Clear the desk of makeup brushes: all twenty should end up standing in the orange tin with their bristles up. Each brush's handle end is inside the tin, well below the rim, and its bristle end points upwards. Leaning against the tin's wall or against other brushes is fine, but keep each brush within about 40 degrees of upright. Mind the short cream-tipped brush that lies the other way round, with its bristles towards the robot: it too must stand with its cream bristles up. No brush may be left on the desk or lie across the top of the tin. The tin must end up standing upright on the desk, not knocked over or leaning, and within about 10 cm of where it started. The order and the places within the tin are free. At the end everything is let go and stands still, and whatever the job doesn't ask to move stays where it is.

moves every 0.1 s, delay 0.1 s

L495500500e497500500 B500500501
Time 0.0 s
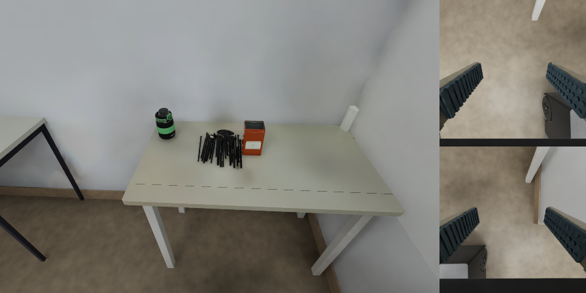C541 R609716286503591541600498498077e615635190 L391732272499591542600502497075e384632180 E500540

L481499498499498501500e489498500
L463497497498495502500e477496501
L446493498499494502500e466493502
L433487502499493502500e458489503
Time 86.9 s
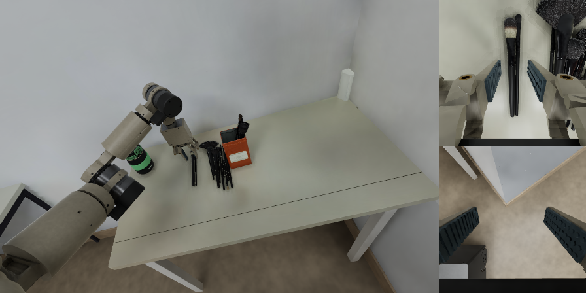C544 R619710229522591535587498451077e579629142 L433648387499600506599500510035e400588331 E532550

L499514510495500499500
L499509505
hold
hold
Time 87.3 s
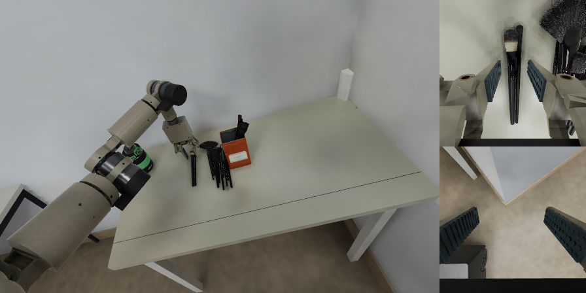C544 R619710229522591535587498451077e579629142 L432652390500600500599500510035e406582333 E532550

hold
L500504500
L500508501
L500507500
L500505499
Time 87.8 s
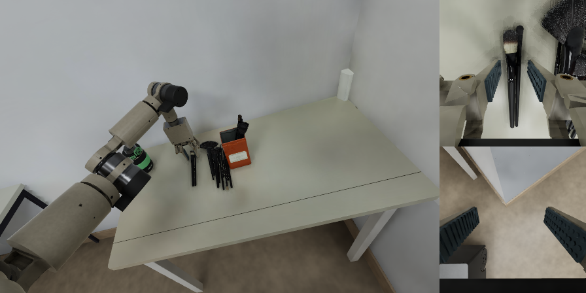C544 R619710229522591535587498451077e579629142 L432654391500600500599500511035e407582333 E532550

L500505500
L500504500
L500502500500500500465
L499501499500500500465
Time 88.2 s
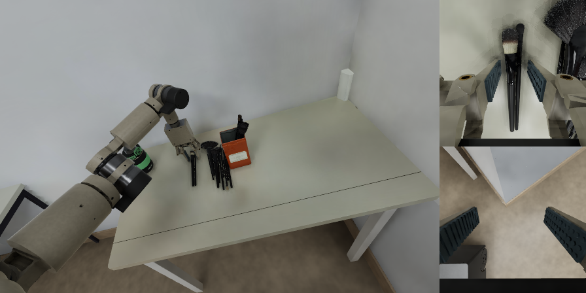C544 R619710229522591535587498451077e579629142 L432655391500600500599500511029e407582332 E532550

L499500499500500500477
L500500500500500500484
L500488499500500500484
L500475498500500500484
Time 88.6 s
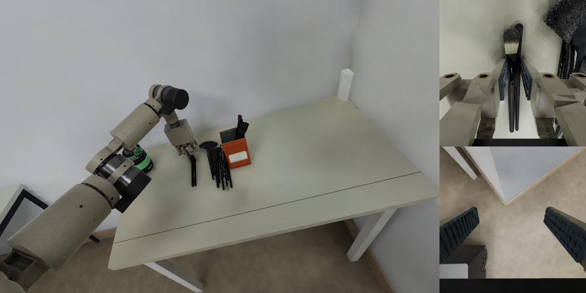C544 R619710229522591535587498451077e579629142 L432655390500600500599500510017e406583332 E532550

L507457498507501500490
L513443497513503500490
L516442496517505500490
L519443496521505501490
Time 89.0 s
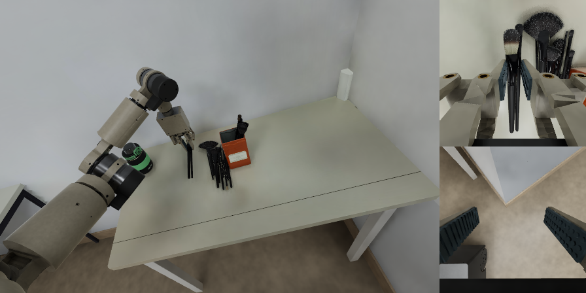C544 R619710229522591535587498451077e579629142 L436635389500599513600499507017e401582333 E532550

L521445496522506500490
L522446495522506500490e497493503
L524449494524508499490e497494502
L526451495525510497490
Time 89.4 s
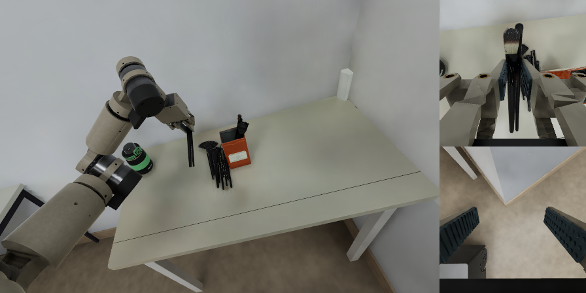C544 R619710229522591535587498451077e579629142 L445610387503589546600498498017e399583333 E532550

L531458493527512495490
L533463492529514494490
L535472490529516494490
L536478490529517493490
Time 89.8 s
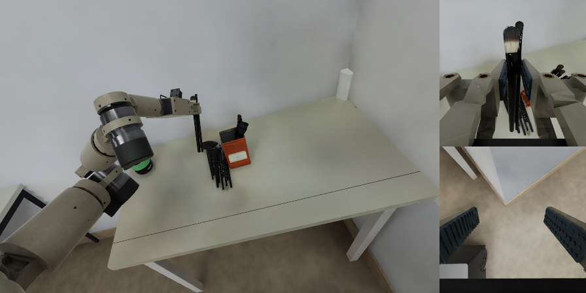C544 R619710229522591535587498451077e579629142 L459592384521561576597495477017e395587331 E532550

L536484489529518492490
L536489489529519492490
L526495492522514495490
L516498495514508497490
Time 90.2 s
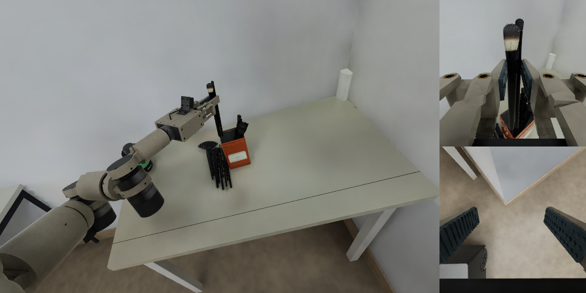C544 R619710230522591535587498451077e579629142 L475583380549519585587500450017e381597324 E532550

L507499497506504498490
L500502499
hold
hold
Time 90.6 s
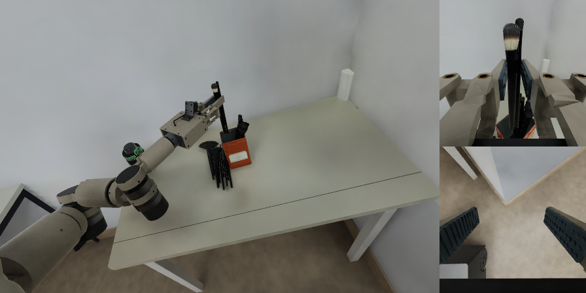C544 R619710229522591535587498451077e579629142 L478583379554511583584502446017e376599320 E532550

hold
L500513500
L499526500
L498538500
L497546500
L498547500500500502490
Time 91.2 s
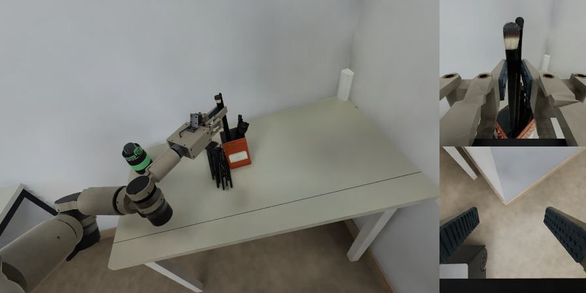C544 R619710229522591535587498451077e579629142 L478595379554511583584502445017e373603316 E532550

L499545500
L501535502498499502490
L503526503497499504490
L505519503497500504490
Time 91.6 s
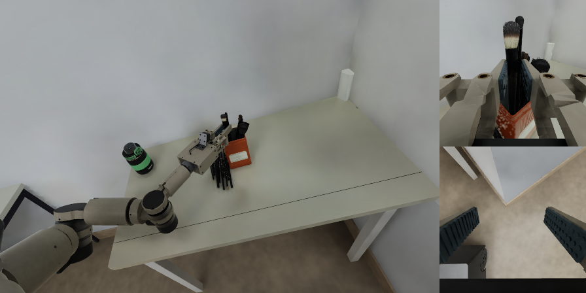C544 R619710229522591535587498451077e579629142 L478612380553514584584504446017e371607312 E532550

L505517504497500503490
L502509503499500502520
L500502500500500500520
L500500500500500500516
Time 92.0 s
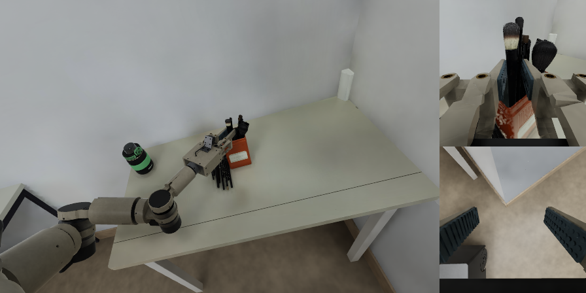C544 R619710229522591535587498451077e579629142 L479617381552518583584505446025e373607312 E532550

hold
hold
hold
L495496491
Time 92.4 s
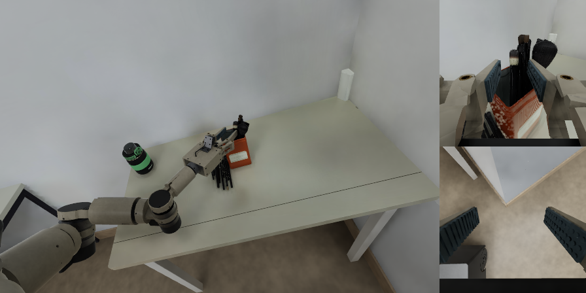C544 R619710229522591535587498451077e579629142 L479618381552518583584505446035e373607312 E532550

L490492483
L482496473494496501540
L475499464488491502540
L482515473480484503529
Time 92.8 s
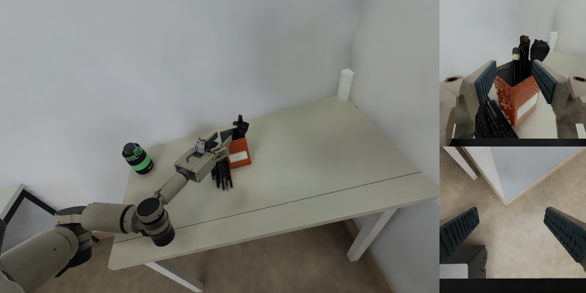C544 R619710229522591535587498451077e579629142 L473615372547524585587503451055e374609310 E532550

L489529484473479504511
L493530487472479503500
L493530487473479503500
L493529487473478504500
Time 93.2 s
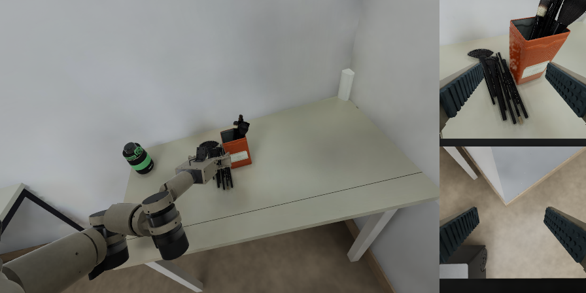C545 R619709229522591535587498451077e579628141 L465626363521555581597496477074e393613307 E532550

L492529488473478504500
L495521491480484502500
L497513494487490502500
L499506498494495501500
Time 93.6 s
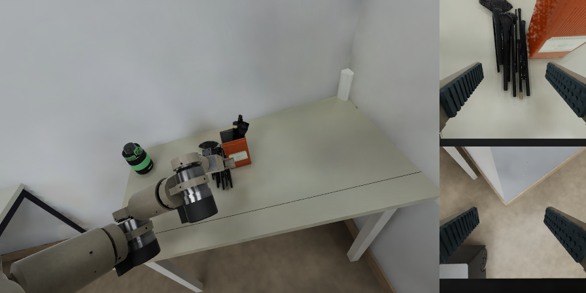C544 R619710229522591535587498451077e579629142 L462639360495583555600499510074e414611309 E532550

hold
hold
hold
L503505492491500499460
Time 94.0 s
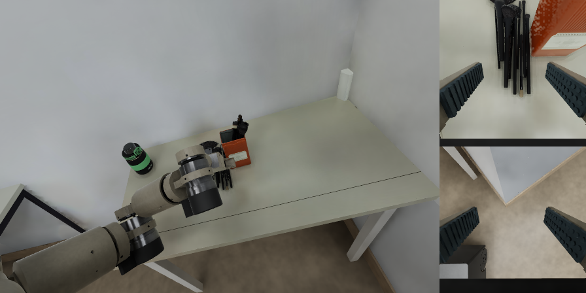C544 R619710229522591535587498451077e579629142 L462640360493585553599500512074e417609310 E532550

L506509484483501498460
L511514475471501496460
L515520466461501495470
L512519476473501496484
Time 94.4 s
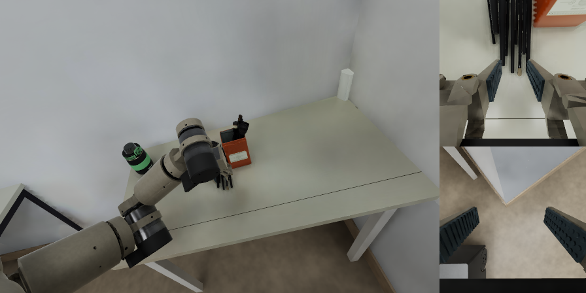C544 R619710229522591535587498451077e579629142 L465646350497598520599501511028e421606312 E532550

L506519489487500498494
L502511495494500500500
L500502499e497498504
Le496498504
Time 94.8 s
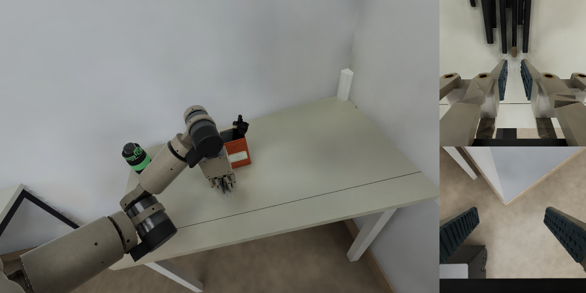C544 R619710229522591535587498451077e579629142 L468652346500600500599500511017e423604313 E532550

hold
hold
hold
L500505499
L501509499
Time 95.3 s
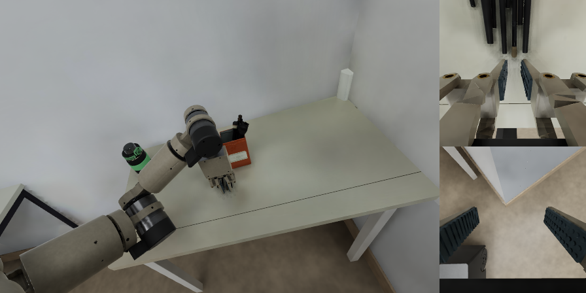C544 R619710229522591535587498451077e579629142 L468652346500600500599500511017e422603314 E532550

L500508501
L499506503
L499504506
L499502508
